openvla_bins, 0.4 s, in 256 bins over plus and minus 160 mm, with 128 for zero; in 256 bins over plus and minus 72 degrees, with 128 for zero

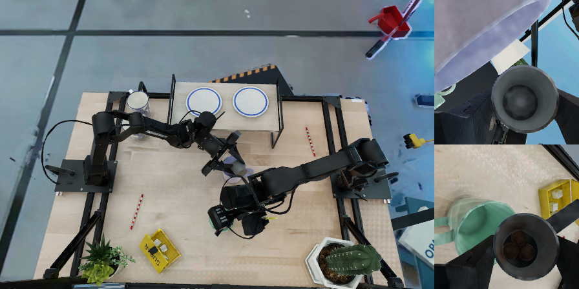R 26 230 839, -47 59 66, -76 12 -64, 45. L 69 77 930, 76 64 -6, 59 -73 -34, 45. Camera 1026, 0 -40 -92

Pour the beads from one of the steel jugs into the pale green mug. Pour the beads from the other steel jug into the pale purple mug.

102 113 143 142 119 122 0 128 129 128 128 127 128 0
